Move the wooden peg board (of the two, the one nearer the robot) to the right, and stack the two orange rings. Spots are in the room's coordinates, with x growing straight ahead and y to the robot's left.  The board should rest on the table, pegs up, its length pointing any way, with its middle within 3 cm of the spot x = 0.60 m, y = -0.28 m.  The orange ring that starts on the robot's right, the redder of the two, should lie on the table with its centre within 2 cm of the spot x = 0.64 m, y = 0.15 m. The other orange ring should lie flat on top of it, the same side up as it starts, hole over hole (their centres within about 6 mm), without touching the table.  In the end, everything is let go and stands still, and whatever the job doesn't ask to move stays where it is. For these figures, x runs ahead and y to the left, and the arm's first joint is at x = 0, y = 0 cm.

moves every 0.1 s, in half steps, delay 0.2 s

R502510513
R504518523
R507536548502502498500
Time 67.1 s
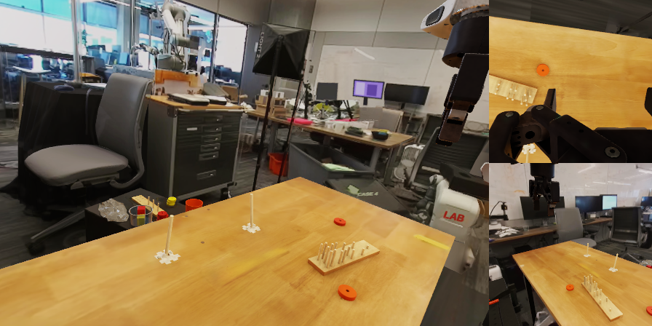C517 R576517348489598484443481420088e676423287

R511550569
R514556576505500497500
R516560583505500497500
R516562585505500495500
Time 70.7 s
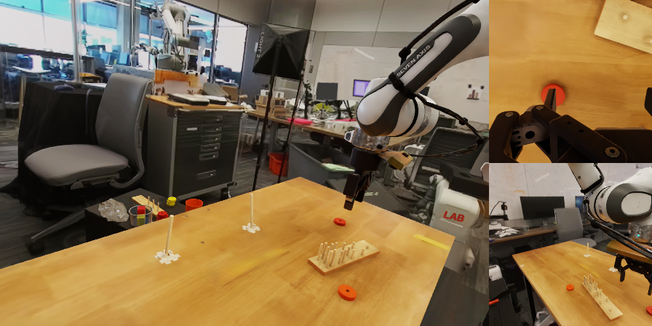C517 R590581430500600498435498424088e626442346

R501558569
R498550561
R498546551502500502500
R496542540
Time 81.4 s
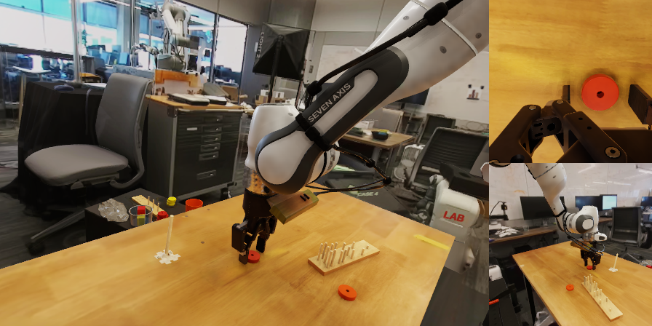C517 R519600389500600500434500425061e594462334

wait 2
R502484498
R502470498
R522456480
R542446461
R554450453
R571460439500500500511
R579472432502500500511
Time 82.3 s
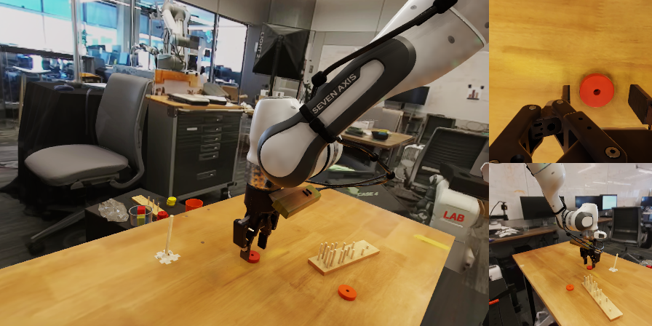C517 R520596387500600499434500425061e596459333

R586480427504500503508
R571484440
R574486443504500503506
R580484446504500503506
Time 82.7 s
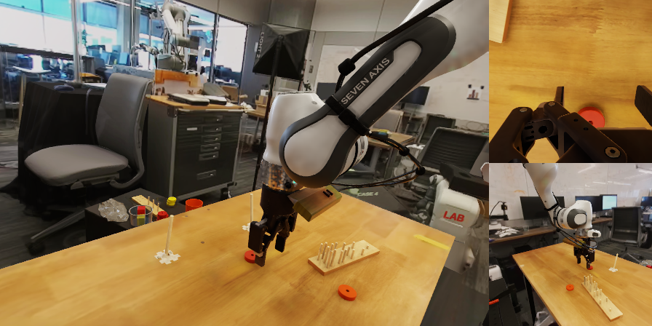C517 R529593379502600498434500425073e600451329

R586486444
R572484455505502505500
R579484462505500505500
R585482470505500505500
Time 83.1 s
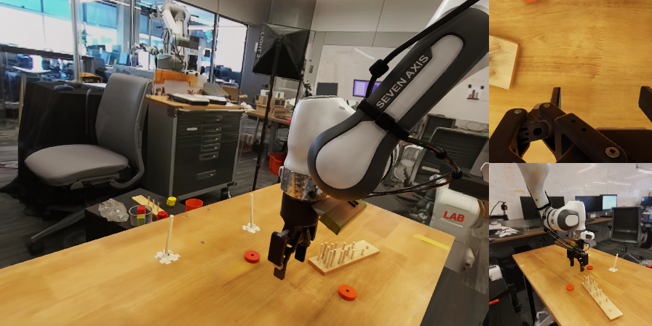C517 R539593371502600498434500425079e604445326

R599484473
R580484479
R581486491
R577488503503496505500
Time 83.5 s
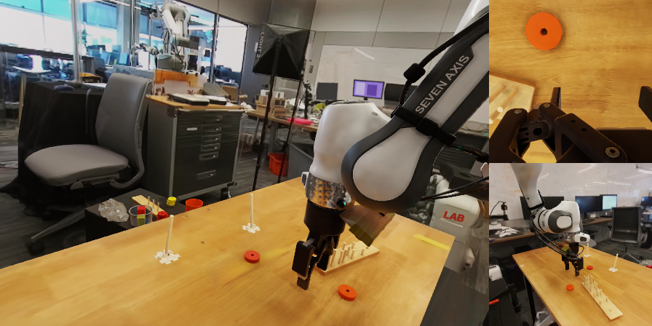C517 R550594367502600499433500426079e609440324

R577492513503496505500
R566492515503496505500
R551500512503494505500
R537506509503494507500
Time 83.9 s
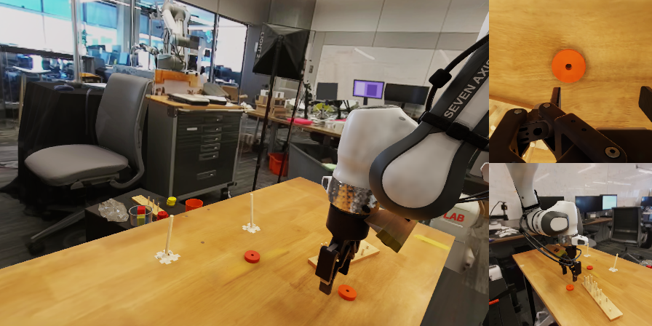C517 R560594366503600499432501426079e612437324

R527510505503494507500
R522512504501496506500
R516514503501496506500
R507512503501496506500
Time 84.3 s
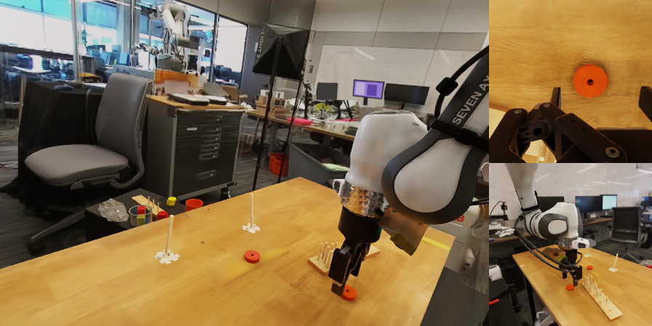C517 R566596368503600499433501426079e614437325

R504516503503496507500
R500520502503496505500
R500522502501496504500
R498520502501498504500
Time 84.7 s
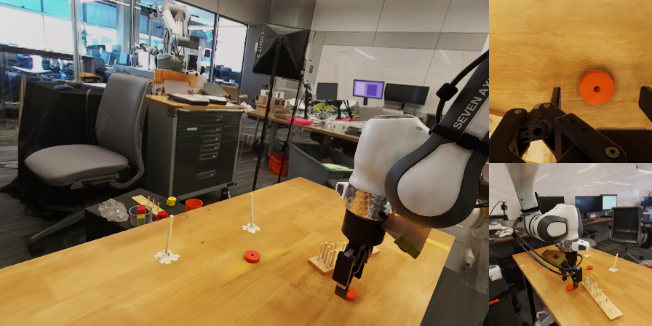C517 R568597368502600499433501426079e614438326

R495514503501498506500
R493508505501498506500
R493504507501498506500
R492502509503498507500
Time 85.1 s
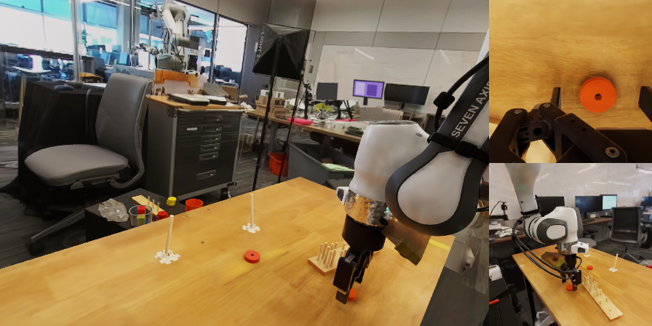C517 R569599367503600499433501426079e613439327

R493502507503498507500
R495504505
R500504502
hold
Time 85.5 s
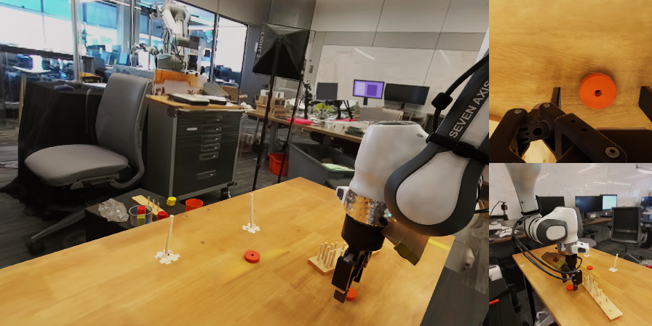C517 R568599368501600500433500425079e612439327

hold
hold
hold
hold
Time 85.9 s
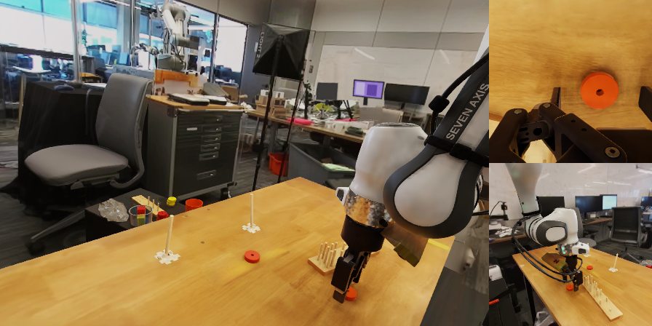C517 R568600368500600500434500425079e612439328

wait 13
R500498498500500500460
R500498498500500500460
R500498498500500500460
R500500500500500500460
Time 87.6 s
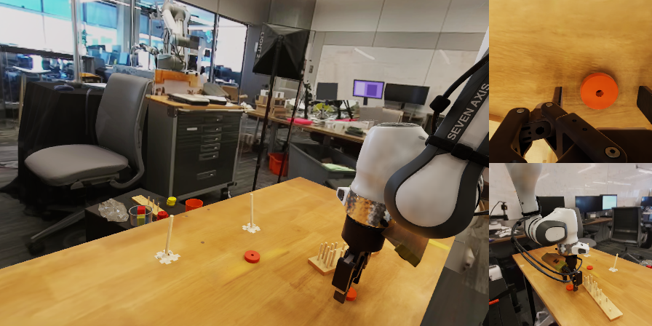C517 R568600368500600500434500425071e612439328

R500500500500500500460
R500500500500500500460
R500500500500500500461
R500502500500500500465
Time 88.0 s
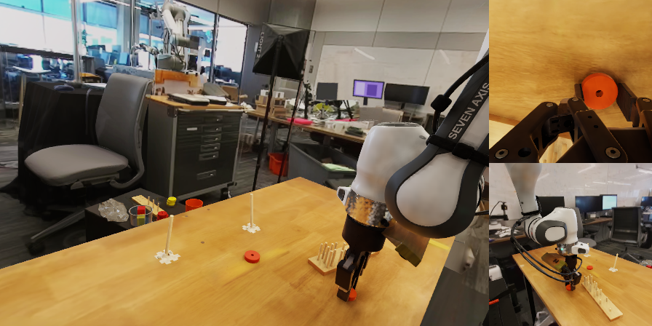C517 R568600368500600500434500425038e612439328

R500502500500500500465
R500500500500500500465
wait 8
R500488500500498500490
R498474500
R475450511500486500490
R453432519498476498490
